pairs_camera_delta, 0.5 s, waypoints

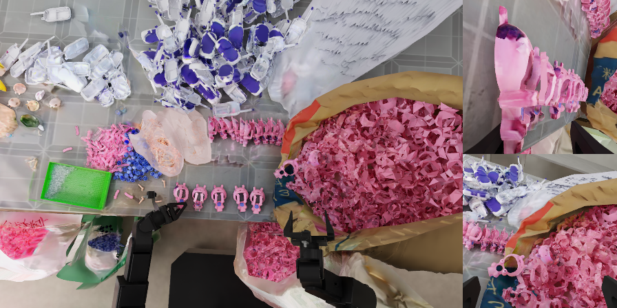R 236 185 1155, 5 -91 41, 96 -6 -27, 99. L -191 198 1446, 75 -38 54, 48 -24 -84, 51. Camera 1509, 0 -13 -99

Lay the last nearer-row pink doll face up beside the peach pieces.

R: grip=-1 | L: position x=-38 y=+20 z=-21 rotation rx=+2.7 ry=-6.1 rz=+0.6 grip=+1
